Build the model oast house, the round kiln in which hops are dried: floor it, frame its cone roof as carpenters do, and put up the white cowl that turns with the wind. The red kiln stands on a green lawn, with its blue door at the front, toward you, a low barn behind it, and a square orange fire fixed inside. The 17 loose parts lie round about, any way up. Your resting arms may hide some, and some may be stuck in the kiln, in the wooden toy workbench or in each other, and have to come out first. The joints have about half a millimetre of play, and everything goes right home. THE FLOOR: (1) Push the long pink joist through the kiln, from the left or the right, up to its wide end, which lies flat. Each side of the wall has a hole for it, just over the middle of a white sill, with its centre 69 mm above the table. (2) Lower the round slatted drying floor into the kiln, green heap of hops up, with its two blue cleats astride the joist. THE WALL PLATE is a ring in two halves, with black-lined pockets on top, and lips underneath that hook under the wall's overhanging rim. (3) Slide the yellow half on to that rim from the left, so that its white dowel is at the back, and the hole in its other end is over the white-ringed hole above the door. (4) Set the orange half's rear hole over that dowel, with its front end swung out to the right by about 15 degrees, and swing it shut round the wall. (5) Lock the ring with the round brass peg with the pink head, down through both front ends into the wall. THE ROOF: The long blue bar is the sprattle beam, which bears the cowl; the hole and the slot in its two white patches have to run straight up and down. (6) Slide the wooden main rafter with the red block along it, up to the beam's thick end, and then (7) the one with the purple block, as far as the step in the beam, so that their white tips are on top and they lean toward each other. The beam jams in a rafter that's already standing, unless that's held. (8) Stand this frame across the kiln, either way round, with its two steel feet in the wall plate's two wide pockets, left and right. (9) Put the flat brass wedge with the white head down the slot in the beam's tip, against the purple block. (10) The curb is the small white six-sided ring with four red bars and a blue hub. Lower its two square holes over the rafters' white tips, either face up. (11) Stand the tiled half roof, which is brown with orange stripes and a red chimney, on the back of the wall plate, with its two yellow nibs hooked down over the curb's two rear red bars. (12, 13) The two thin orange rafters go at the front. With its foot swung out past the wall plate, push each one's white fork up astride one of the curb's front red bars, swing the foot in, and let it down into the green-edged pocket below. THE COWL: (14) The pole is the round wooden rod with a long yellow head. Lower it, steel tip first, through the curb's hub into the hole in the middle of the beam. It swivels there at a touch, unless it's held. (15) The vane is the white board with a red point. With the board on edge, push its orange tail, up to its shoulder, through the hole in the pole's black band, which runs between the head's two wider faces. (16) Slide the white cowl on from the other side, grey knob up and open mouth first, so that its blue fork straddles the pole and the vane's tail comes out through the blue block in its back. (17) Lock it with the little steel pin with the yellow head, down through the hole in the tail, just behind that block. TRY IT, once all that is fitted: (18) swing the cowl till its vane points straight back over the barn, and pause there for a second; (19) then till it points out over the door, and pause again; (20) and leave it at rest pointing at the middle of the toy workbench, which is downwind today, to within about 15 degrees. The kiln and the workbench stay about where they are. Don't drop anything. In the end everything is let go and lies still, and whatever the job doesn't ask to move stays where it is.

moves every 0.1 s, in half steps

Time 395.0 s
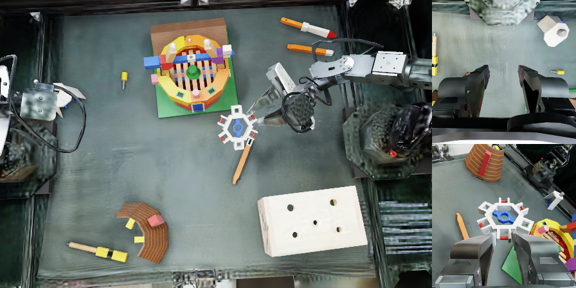C577 R518683307421556476554545429020 L408660294500600501495499600037

R447424555497546522490
R448424559495546520490
R451424557493546520490
R455426557491546519490
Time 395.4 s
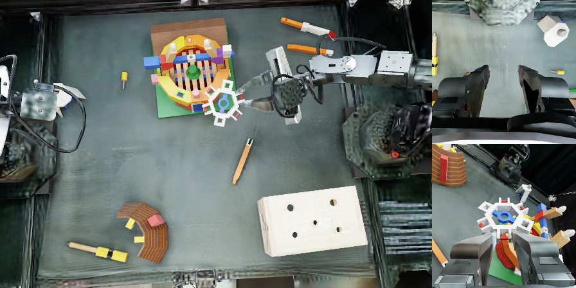C577 R511674316412548497529546416020 L408660294500600501495499600037

R457424558491546519490
R459430556489546517490
R461432554487546517490
R463440552487544515490
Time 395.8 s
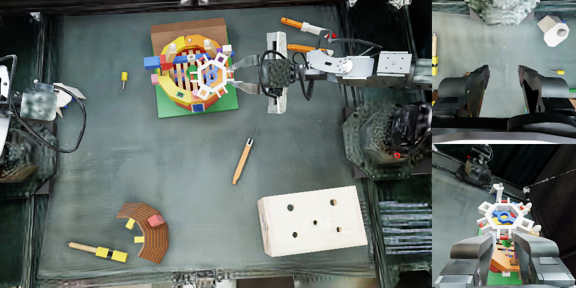C577 R506666325411541518501541409020 L408660294500600501495499600037

R465442552487544513490
R465448548483546511490
R467452546479548511490
R470458538477546513490
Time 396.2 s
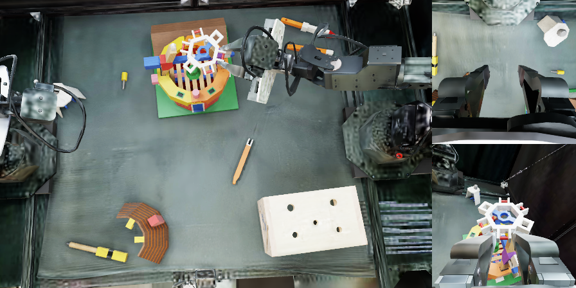C577 R502661332415539535478534409020 L408660294500600501495499600037

R472458536479544513490
R472460528481542511490
R472464526481544511490
R475468519479544511490
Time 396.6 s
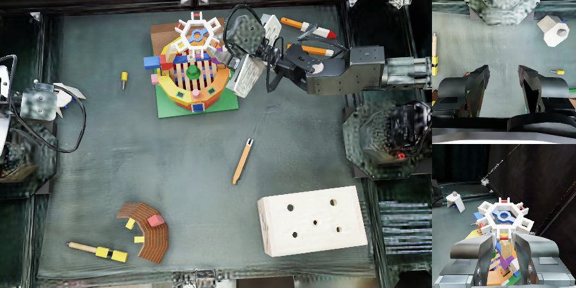C577 R498657338426542553450520416020 L408660294500600501495499600037

R475472513479542511490
R476474505479542511490
R476476501479542509490
R478480493479542509490
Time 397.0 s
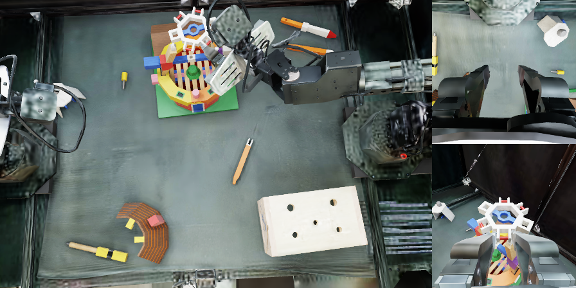C577 R495657338440548564430508429020 L408660294500600501495499600037

R479482487479540509490
R483496489487526509490
R490502495496512508490
R492504502500504506490
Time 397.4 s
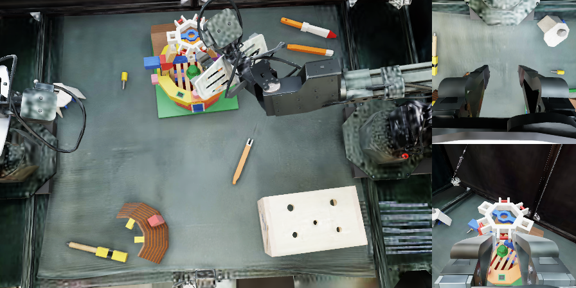C577 R493659336448552568421500439020 L408660294500600501495499600037

R494498504
R496500504
R498502504
R496504504
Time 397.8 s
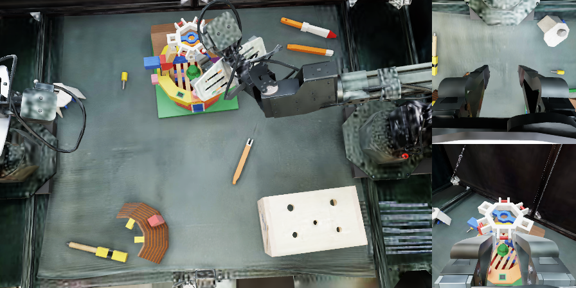C577 R493662336448552568420500439020 L408660294500600501495499600037

R496504504
R496504504
R498498504
R498492504
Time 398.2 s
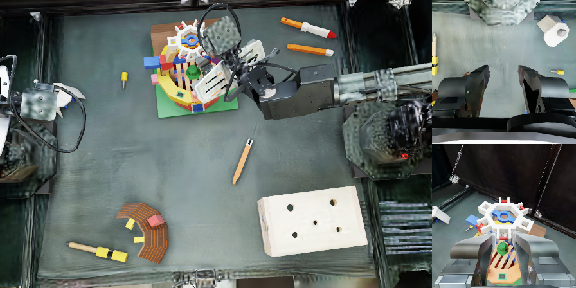C577 R493664336448552568420500439020 L408660294500600501495499600037

R498488504
R496486504
R496488504
R496486502
R496486504
R496486502
R498486504
R496486504
R498486504
R498486504
R498486504
R496486504
R498484504
R496488504
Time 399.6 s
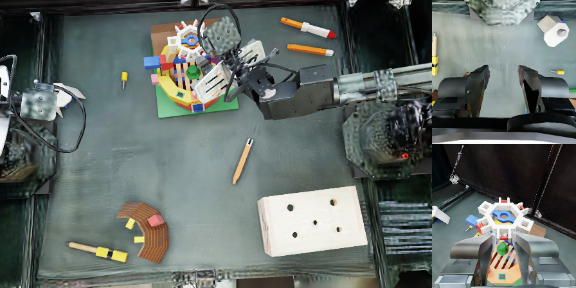C577 R493664336448551568421500439020 L408660294500600501495499600037

R496488504
R498486504
R496488502
R496488502
R496488502
R498488504
R498486504
R496490500
R496490502
R496490500
R498490502
R496490500
R498490502
R494490502
R492490502500496502490
R492490500
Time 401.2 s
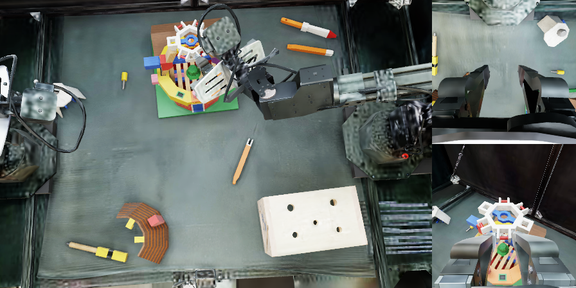C577 R492664336447551568421500439020 L408660294500600501495499600037

R494488502
R498488506
R498488506
R498488506
R498486506
R498486506
R498488506
R498488506
R498488506
R498488506
R498486506
R498488506
R498490504
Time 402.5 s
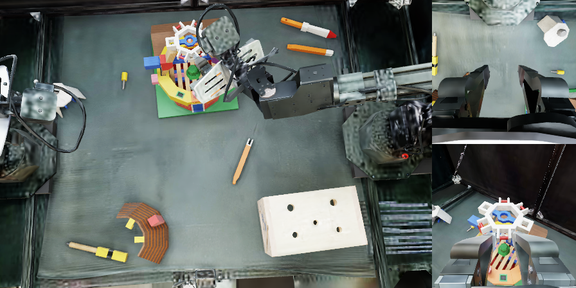C577 R492664336447551567421500438020 L408660294500600501495499600037

R500492504
R500492502
R500492502
R500492502
R500492502
R500492502
R500492502
R498492502
R498492502
R500496500
hold
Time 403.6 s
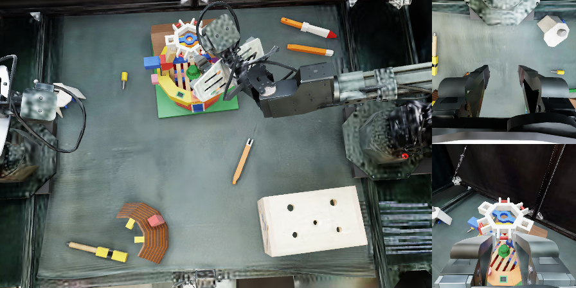C577 R492663337447551568421499438020 L408660294500600501495499600037

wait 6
R500504500
R500510498502500500490
R502514500
R502520498
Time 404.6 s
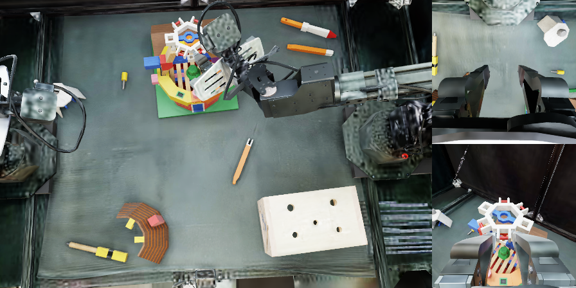C577 R492662337446549568421499438020 L408660294500600501495499600037

R502524496
R502526496
R502528496
R500530496
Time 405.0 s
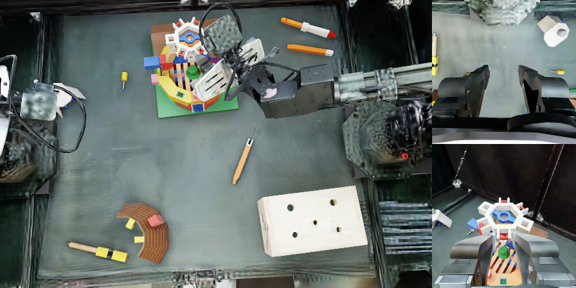C577 R492663337445549568421498438020 L408660294500600501495499600037

R500528496
R500528496
R502526496500500494490
R502526496500500494490
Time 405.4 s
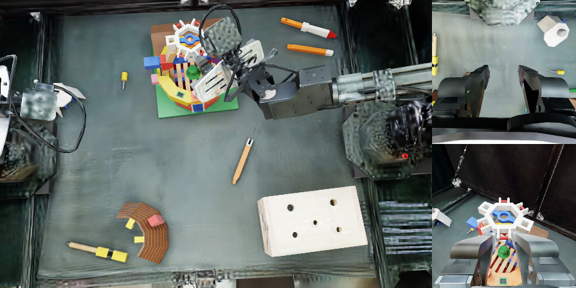C577 R492665337446549568421499438020 L408660294500600501495499600037

R500516494
R500514494
R500514496
R500514496
R500514496
R500514496
R500514496
R500512496
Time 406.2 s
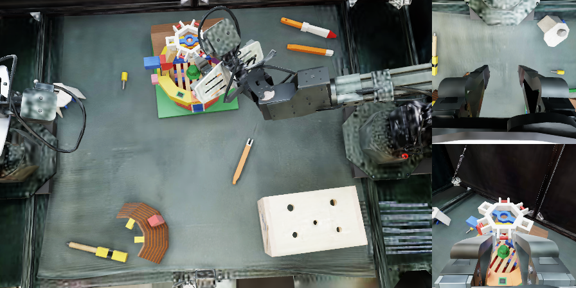C577 R492666337446549569421500438020 L408660294500600501495499600037

R502510496
R502508498
R502508498
R502508498
R502508498
R502506498
R502506498
R502508498
R502508498
R502508498
R502508498
R502506498
R502502498
R502500498
R502496498
hold
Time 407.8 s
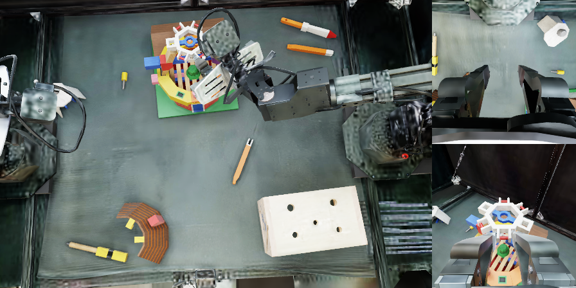C577 R492666337446549568422501438020 L408660294500600501495499600037

hold
R498488498
R498482500
R498474500
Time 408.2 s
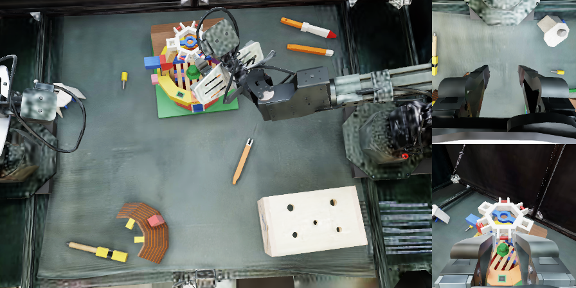C577 R492666337447550568421501438020 L408660294500600501495499600037

R498468500
R500466500
R498466500
R500478500
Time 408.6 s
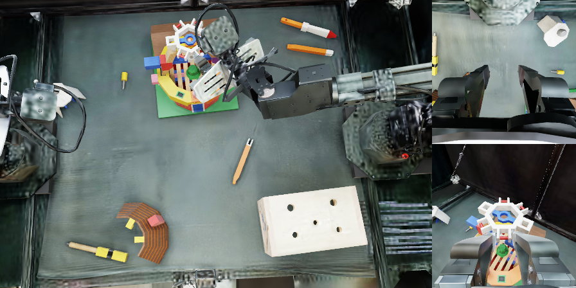C577 R492664337448551568421502438020 L408660294500600501495499600037

R500490498
R500492498
R500492498
R502494500
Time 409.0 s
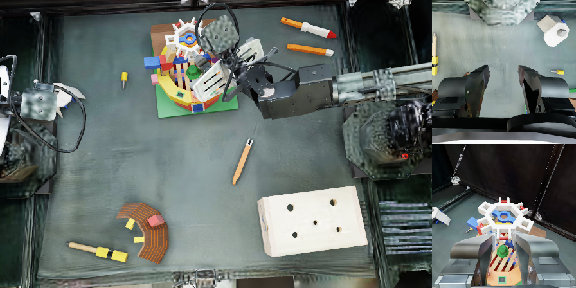C577 R492663337447550569421501439020 L408660294500600501495499600037

R502494498
R502494500
R502494500
R502494500
R502494498
R502494498
R502494498
R500494500
R500496500
hold
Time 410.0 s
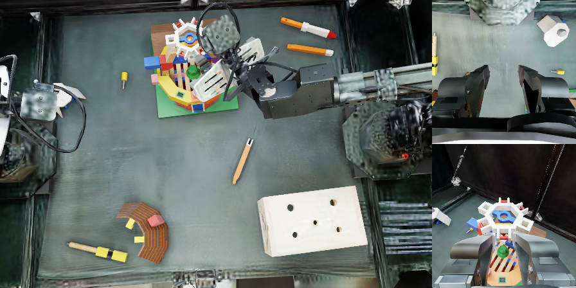C577 R492663337447550568421501438020 L408660294500600501495499600037

hold
R502504498498500502490
R500508498
R500512500
R500514500
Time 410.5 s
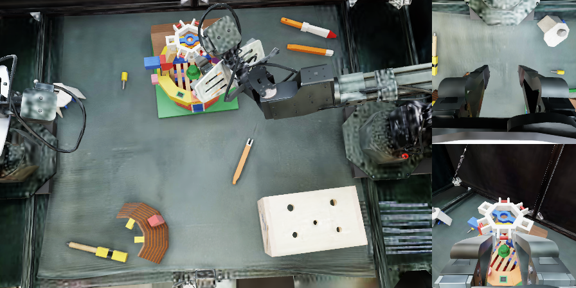C577 R492664336446550568421499438020 L408660294500600501495499600037

R500514500
R500516500
R500520500
R500518500
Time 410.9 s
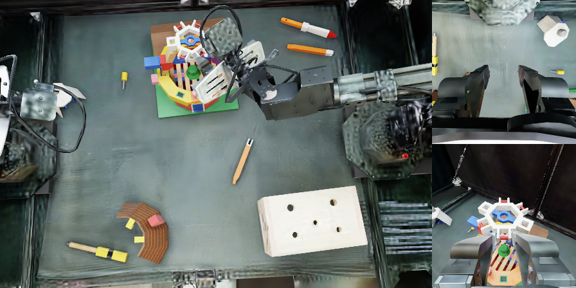C577 R492665336446549568421498438020 L408660294500600501495499600037

R498518498
R498516500
R498514500
R500514502
R498514500
R498514500
R498514500
R498514500
R498514500
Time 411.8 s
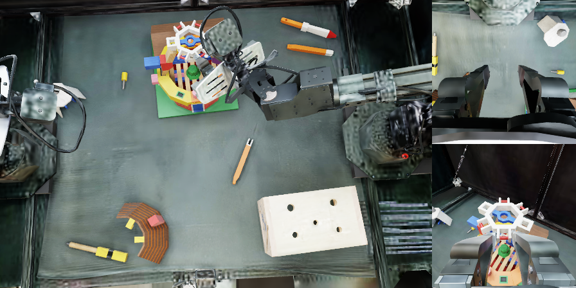C577 R492665336445549568421499438020 L408660294500600501495499600037

R500514500
R500510500
R502506500
R502504500
hold
R502504500
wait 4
R502506500
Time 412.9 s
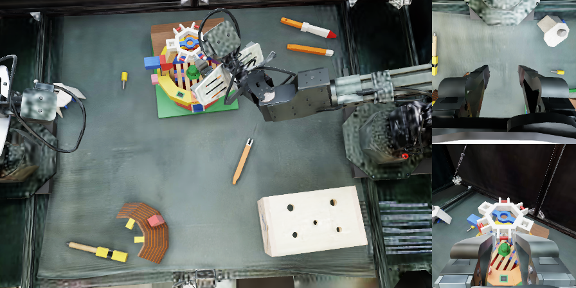C577 R492667336446550568422499438020 L408660294500600501495499600037

R502512500
R504514500
R504516500
R502510500
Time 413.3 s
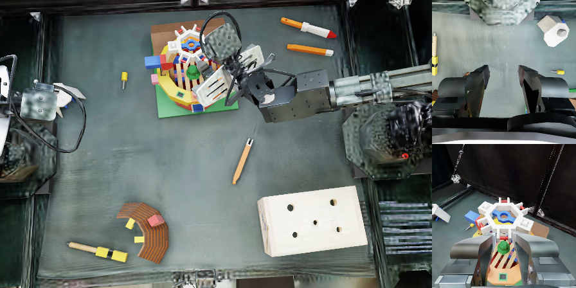C577 R492669336446550568421499438020 L408660294500600501495499600037

R502512500
R502510500
R502510500
R502508500
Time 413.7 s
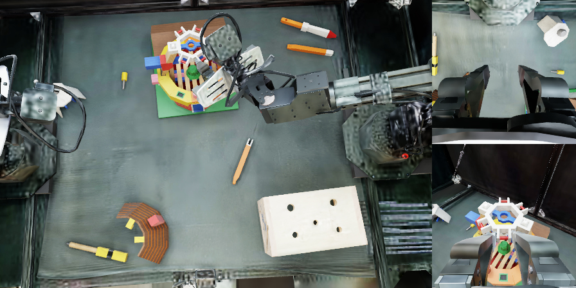C577 R492669336445549568422499438020 L408660294500600501495499600037

R502506502
R502506502
R502506500
R502506500
R502506500
R502506502
R502506500
R502504500
R502504500
R502504500
R502504500
R502504500
R502502500
R500498500
R500498500500500500514
R502498500500500502513
R500498502500500502511
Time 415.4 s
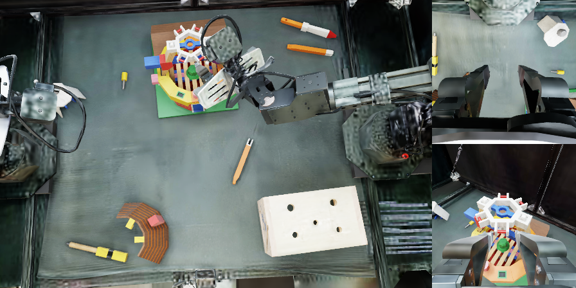C577 R493671336446551568421499438031 L408660294500600501495499600037

R496486502
R494484502
R494484502
R494484502
R494480502
R494482502
R494482502
R494484502
R494482502
R494482502
R494482502
R494482502
R494482502
R494482502
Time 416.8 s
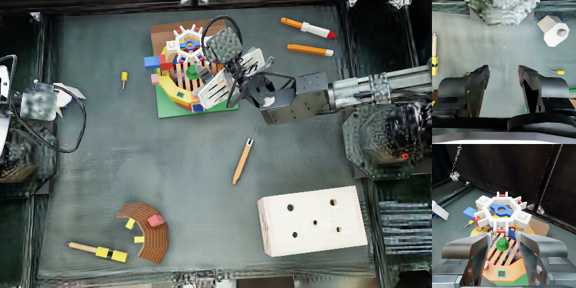C577 R493671336446551568421499438031 L408660294500600501495499600037

R494484502
R496486502
R496486500
R496486502
R498486502
R496486500
R498486502
R498486502
R498486502
R496486500
R498486502
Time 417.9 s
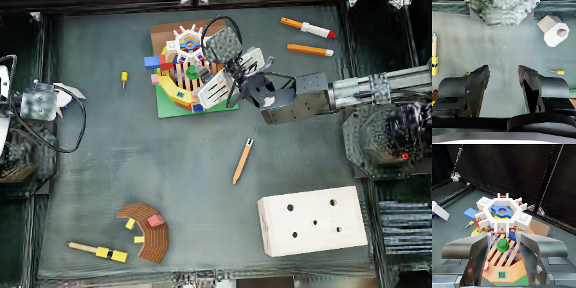C577 R493671336446550568422500438031 L408660294500600501495499600037

R498490502
R498490500
R498490500
R498490500
R498490502
R498490502
R500492502
R500496500
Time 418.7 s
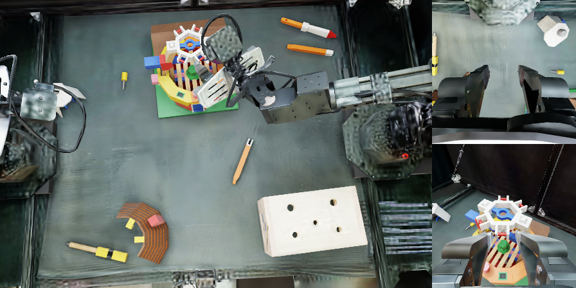C577 R493670336445549568422499438031 L408660294500600501495499600037

hold
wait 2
R509490488 L514502501502516500500
R519482475 L528504498502532498500
R525472457500498502500 L540506496504542498500
